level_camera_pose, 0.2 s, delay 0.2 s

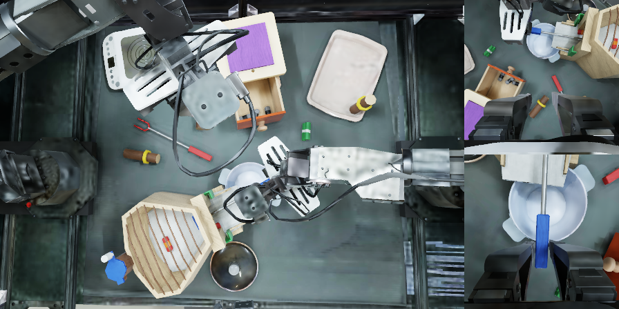R 73 599 -1, -21 97 -10, -52 -3 85, 15. L -61 420 119, 18 94 -30, -80 -3 -61, 26. Camera 702, -3 100 9, 100 3 0
R518650250479597490448497585015 L485605280518594470420497439026

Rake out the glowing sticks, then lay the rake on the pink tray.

R526651256485599493449498586000 L485605280518594470420496439026
